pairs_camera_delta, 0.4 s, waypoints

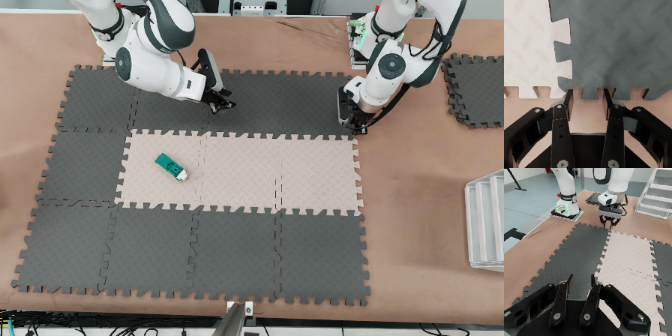R -70 -216 949, 62 5 78, 31 90 -31, 42. L 377 -150 1111, 4 33 94, 3 -94 33, 42. Camera 1041, -1 -32 -95

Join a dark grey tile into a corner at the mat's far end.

R: position x=+0 y=+0 z=+0 rotation rx=+0.0 ry=+0.0 rz=+0.1 grip=+1 | L: position x=+1 y=-16 z=-35 rotation rx=-0.9 ry=-0.2 rz=-0.1
